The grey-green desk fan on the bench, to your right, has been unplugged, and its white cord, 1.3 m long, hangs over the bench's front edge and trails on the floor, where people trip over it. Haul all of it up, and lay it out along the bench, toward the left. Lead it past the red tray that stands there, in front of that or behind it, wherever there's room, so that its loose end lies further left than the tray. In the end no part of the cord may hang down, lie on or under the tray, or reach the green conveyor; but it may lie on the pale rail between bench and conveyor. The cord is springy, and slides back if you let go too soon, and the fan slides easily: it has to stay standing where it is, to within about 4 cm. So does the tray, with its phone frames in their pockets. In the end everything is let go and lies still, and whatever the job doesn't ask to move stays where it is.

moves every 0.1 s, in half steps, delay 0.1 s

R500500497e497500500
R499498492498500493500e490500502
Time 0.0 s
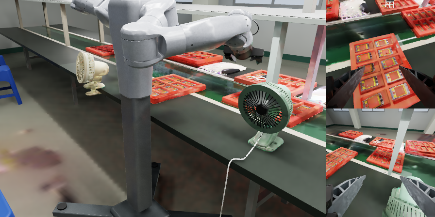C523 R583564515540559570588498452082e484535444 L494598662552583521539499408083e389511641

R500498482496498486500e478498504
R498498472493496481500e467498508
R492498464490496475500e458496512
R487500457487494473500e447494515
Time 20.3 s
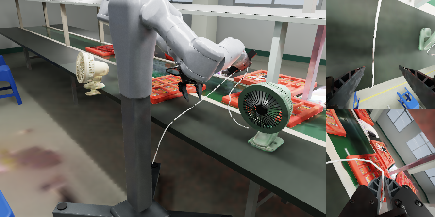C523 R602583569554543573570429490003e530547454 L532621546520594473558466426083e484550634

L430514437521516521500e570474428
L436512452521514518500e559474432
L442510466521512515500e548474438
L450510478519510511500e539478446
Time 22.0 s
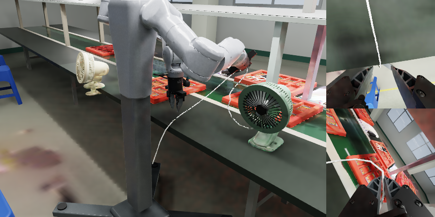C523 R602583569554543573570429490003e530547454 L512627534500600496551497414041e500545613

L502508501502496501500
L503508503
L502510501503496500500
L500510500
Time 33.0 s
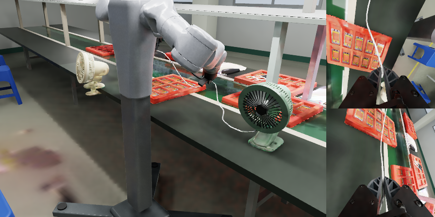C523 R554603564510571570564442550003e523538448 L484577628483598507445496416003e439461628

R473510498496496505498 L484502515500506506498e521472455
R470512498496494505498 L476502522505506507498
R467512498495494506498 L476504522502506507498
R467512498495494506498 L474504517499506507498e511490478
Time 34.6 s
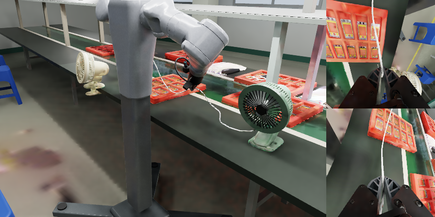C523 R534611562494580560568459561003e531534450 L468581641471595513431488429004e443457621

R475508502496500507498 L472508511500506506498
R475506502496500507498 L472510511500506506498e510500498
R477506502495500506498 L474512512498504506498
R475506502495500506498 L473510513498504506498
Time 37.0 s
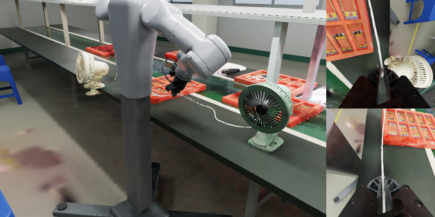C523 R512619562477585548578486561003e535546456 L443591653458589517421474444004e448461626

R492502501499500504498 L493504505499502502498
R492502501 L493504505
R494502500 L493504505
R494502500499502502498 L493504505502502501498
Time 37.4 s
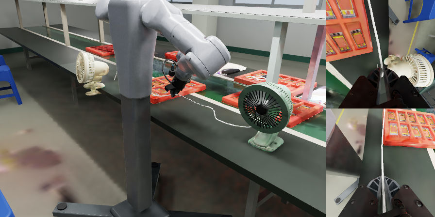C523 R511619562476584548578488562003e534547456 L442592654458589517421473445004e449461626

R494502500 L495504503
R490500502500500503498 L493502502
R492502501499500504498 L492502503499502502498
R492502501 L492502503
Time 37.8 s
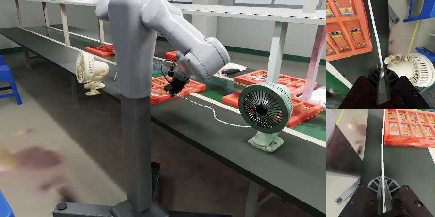C523 R510620562475585547578489561003e534548456 L441592655458589518420473446004e449462627

R493502502 L492504503
R493502502499502502498 L495504503500502503498e513502500
R496500502 L496502502e514502499
R496498502
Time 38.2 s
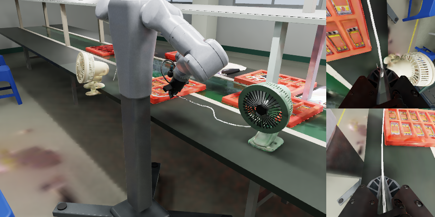C523 R509621562474585546579491561003e533549456 L439593655457588518420472447004e450462627

hold
hold
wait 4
R501504498 L500514500504500495498
R501510496 L500526500507502492498
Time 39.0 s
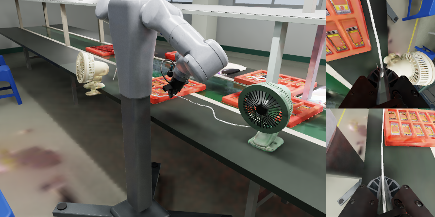C523 R508620562474585547579491560003e533549456 L440594656458588521419474447004e450462628

R501514496 L495530493504500493498
R501516493 L495530493504500493498
R501514496 L495530493505500491498
R501514493 L492532491504502493498
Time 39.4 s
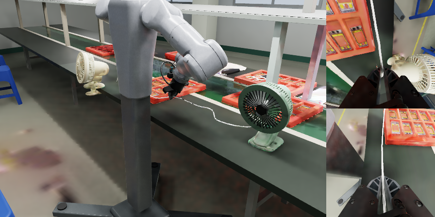C523 R509623561474585547579491561003e533549456 L440599656464590525417482446004e450465632

R500514494 L492532491505502494498
R501516493 L494532492505500494498
R502514494 L494532489504500493498e506524526
R501510496 L495522490e507516517
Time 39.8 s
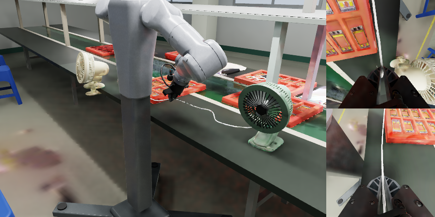C523 R509625561474585547579491561003e532549456 L440605656469590529416488447004e449469637

R500510497499498502498 L489520491501500498498
R500512497 L492526493503500497498
R504514498 L489532488501498496498
R503514497 L491532487501498496498
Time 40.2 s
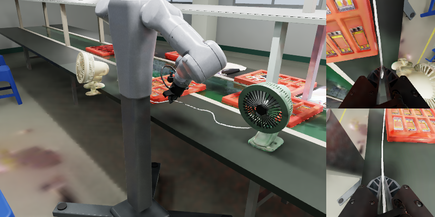C523 R508627560473585546579492561003e532550456 L439610655472591532416493447004e450474642

R503514497 L492530488501500496498
R501514496 L491530489501500496498
R501512496 L492526491503500497498
R501512496 L492528491e509532521
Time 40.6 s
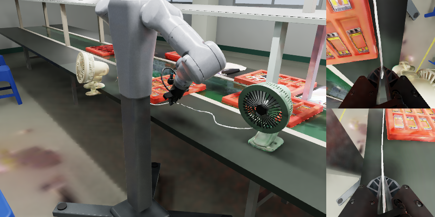C523 R509630559473585546579491561003e531550456 L437615654475590534415497447004e449481647

R500512497 L495530490500498497498e514534517
R500514497 L491530492501500496498
R500514497 L491530492
R503514497 L491530489501498498498
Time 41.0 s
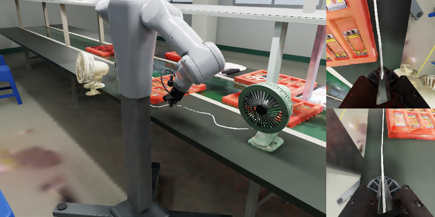C523 R509632559473585546578492561003e531551456 L436621653477591535415499447004e450488651

R503512497 L494530492e513538516
R501512498 L494528489500498497498e521532510
R500512497 L492526493
R500512497 L492528493
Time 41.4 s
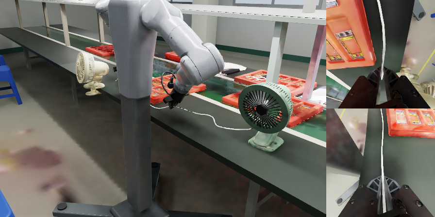C523 R509634558473585546579492561003e530552456 L435626652478590537416501446004e451494654

R501512498 L495528493501500498498
R500512497 L495526493e518532507
R501510498 L494524492e526526504
R501510498 L497520497
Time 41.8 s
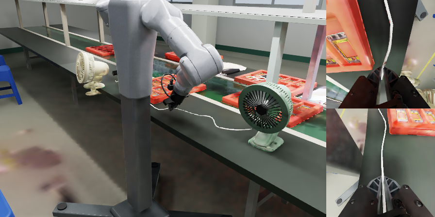C523 R509636558473585546579492561003e530552456 L434632651478590537416502446004e453501656

R500508500 L498518496
R500508500 L498516496
R503506500 L497514495500500497498
R503506500 L497512497e520516499
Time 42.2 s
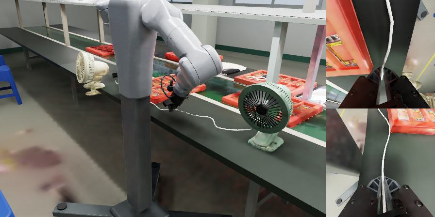C523 R509637558473585546579492561003e529553456 L433634651479590537416503446004e455504656

R503506500 L497512497e527516497
R502506501 L497510500
R502504501 L497510497
R502504501 L500510497
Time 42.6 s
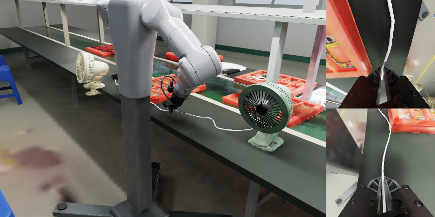C523 R509638557473585546579492561003e529553456 L433637651480590537416503446004e457507656

R501504498 L500508497
R501504498 L500508497e513510498
R501504498 L498508499e515512497
R501504498 L500508500
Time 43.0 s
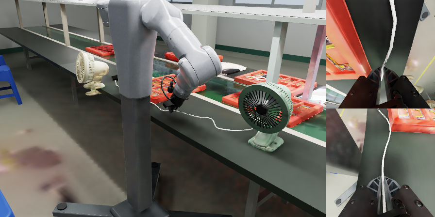C523 R509639557473585546579492561003e529554456 L432638650480591537416503446004e458509656

R500504500 L500508500
R500506500 L501508498
R500506500 L500508497
R503504500 L500508497
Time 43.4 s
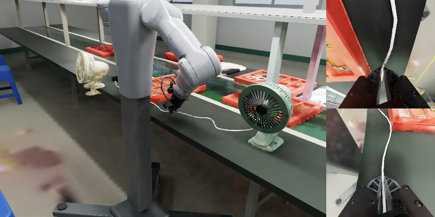C523 R509640557473585546579492561003e529554456 L432640650480590537416503447004e459510656

R502502501 L500508497
R502502501 L500506497
L498504499e510506498
Le510504498
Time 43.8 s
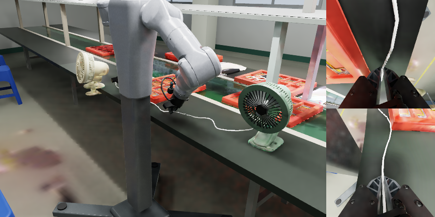C523 R509640557473585546579492561003e529554457 L432641650480591537416503446004e460512656

hold
hold
hold
R497502497 L497500503501498498498
R497502495 L495500506501496498498
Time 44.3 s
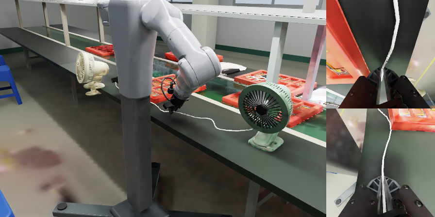C523 R509640557474585546579491561003e529554456 L432641650480591538416504446004e460512656

R494502492 L492500506501496498498
R494502492 L493500508501496498498
R495500493 L493500508
R495500493 L496500507501496498498
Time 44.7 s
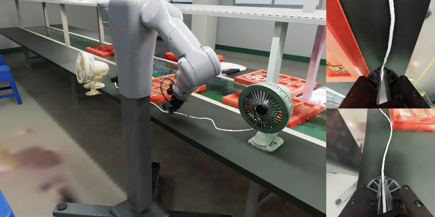C523 R508641556473585546579491561003e528554456 L431641652480590538417505444004e459512657

R495500493 L495500506
R495500493 L495500506501496498498
R497498495 L495500506
R497500495 L495500506501496498498
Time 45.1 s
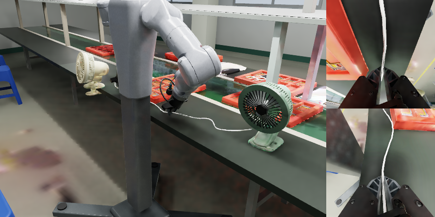C523 R507641556473585546579492561003e528553456 L430641653480590538418506443004e458512657

R497500495 L495500506
R495500493 L496500507501496498498
R495500493 L496500507
R497500495 L495500506501496498498
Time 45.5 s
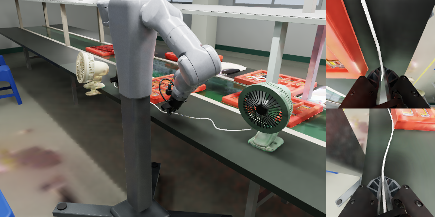C523 R506641555473585546579492561003e528552455 L429641654480590538419507441004e457511657

R498500496 L496500505
L499500502
hold
hold
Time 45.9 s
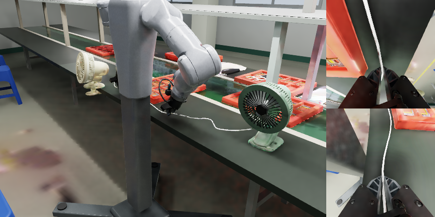C523 R506641554473585546579492561003e528552455 L428641654479590538420507440004e457511657

hold
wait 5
R500500500500502500540
R500500500500502500540
R500500500500500500533
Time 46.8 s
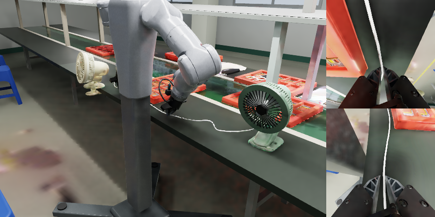C523 R506641554474585546579491561030e528552455 L428641654479590538420507440004e456511657

R500500500500500500514
hold
hold
hold
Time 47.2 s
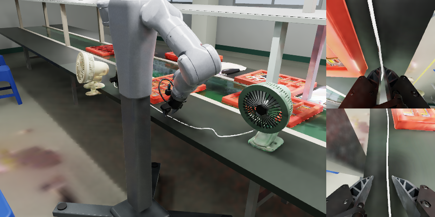C523 R506641554474585546579491561044e529550455 L428641654479590538420507440004e456511657

hold
R506476500
R513454498
R527428505501500498509
R536416510498500499509
R548414523500498497510
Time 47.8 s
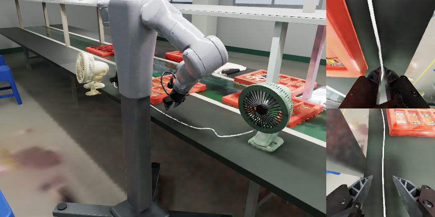C523 R511628556473584547580492560051e534544455 L428641654479590538420507440004e456511657

R553418533500496497506
R551434536501498496506
R544446535
R524470521
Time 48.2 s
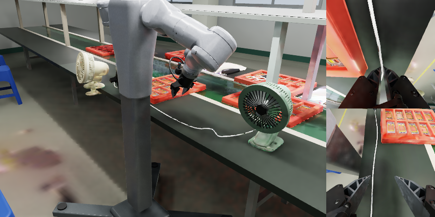C523 R519615561473585545579493561059e539540456 L428641654479590538420507440004e456511657

R511488512
hold
hold
hold
L500500500500500500540
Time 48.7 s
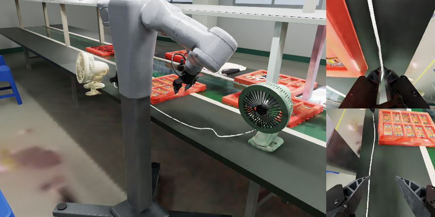C523 R520613562474585546579491561059e539541457 L428641654479590538420507440004e456511657

L500500500500500500540
L500500500500500500532
L500500500500500500512
hold
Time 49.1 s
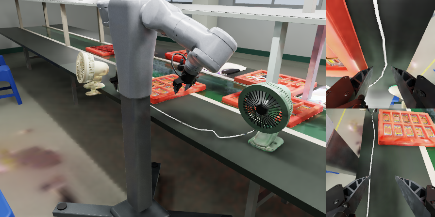C523 R520613563474585546579491561059e539541457 L428641654479590538420507440045e456511657

hold
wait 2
L500476500
L502452501
L515422510
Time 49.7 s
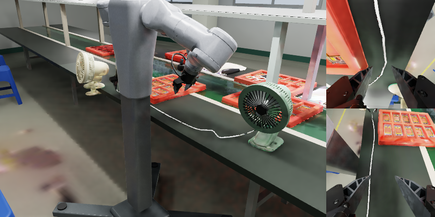C523 R520613562474585546579491561059e539541457 L428637654479590538421507440045e457505655

L526404519
L544402538501502498506
L556410548501502498506e537388424
L564416558504504498507e535400417
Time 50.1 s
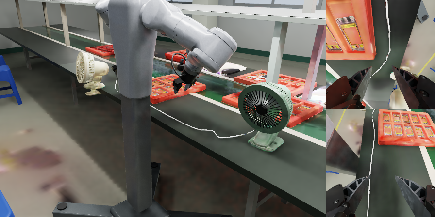C523 R520613562474585546579491561059e539541457 L435619659479591536421506439050e460485646

L564416558506504500500
L564418558504502501506
L570418560504502498505
L561434552504504498505
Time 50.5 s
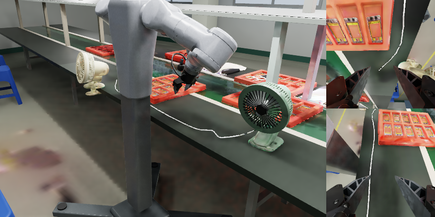C523 R520613562474585546579491561059e539541457 L447604669479591537421506439058e463470631

L547446541e509470453
L524472521e511486472
L509488511
hold
